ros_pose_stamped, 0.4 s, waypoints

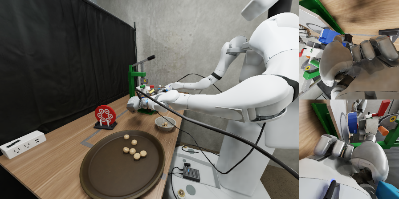R 618 -106 130, 14 96 25, -67 -9 74, 64, tips -29 -119 246, -25 -196 247, -3 -140 142, 17 -141 135, 35 -148 125. L 610 170 102, 26 -57 -78, 92 39 2, 17, tips -57 151 221, -57 179 223, -30 149 127, -9 151 124, 10 157 116. Camera 279 780 407, 33 -88 -34, -94 -35 -1
right_pose: {position: {x: 0.6183, y: -0.1057, z: 0.1302}, orientation: {x: -0.168, y: 0.589, z: 0.720, w: 0.327}}
right_gripper: {position: 0.0645}
right_thumb: {thumb_x: -0.0289, thumb_y: -0.1186, thumb_z: 0.2463}
right_index: {index_x: -0.0248, index_y: -0.1964, index_z: 0.2473}
right_middle: {middle_x: -0.0033, middle_y: -0.1396, middle_z: 0.1417}
right_ring: {ring_x: 0.0168, ring_y: -0.1414, ring_z: 0.1353}
right_little: {little_x: 0.0350, little_y: -0.1476, little_z: 0.1246}
left_pose: {position: {x: 0.6100, y: 0.1698, z: 0.1016}, orientation: {x: 0.524, y: 0.786, z: -0.174, w: 0.278}}
left_gripper: {position: 0.0169}
left_thumb: {thumb_x: -0.0572, thumb_y: 0.1513, thumb_z: 0.2209}
left_index: {index_x: -0.0569, index_y: 0.1792, index_z: 0.2229}
left_middle: {middle_x: -0.0301, middle_y: 0.1493, middle_z: 0.1272}
left_ring: {ring_x: -0.0090, ring_y: 0.1507, ring_z: 0.1236}
left_little: {little_x: 0.0104, little_y: 0.1568, little_z: 0.1159}

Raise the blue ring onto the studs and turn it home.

right_pose: {position: {x: 0.6183, y: -0.1056, z: 0.1302}, orientation: {x: -0.167, y: 0.589, z: 0.720, w: 0.327}}
right_gripper: {position: 0.0669}
right_thumb: {thumb_x: -0.0289, thumb_y: -0.1187, thumb_z: 0.2464}
right_index: {index_x: -0.0247, index_y: -0.1963, index_z: 0.2473}
left_pose: {position: {x: 0.6156, y: 0.0997, z: 0.1008}, orientation: {x: 0.585, y: 0.742, z: -0.192, w: 0.265}}
left_gripper: {position: 0.0000}
left_index: {index_x: -0.0568, index_y: 0.1789, index_z: 0.2228}
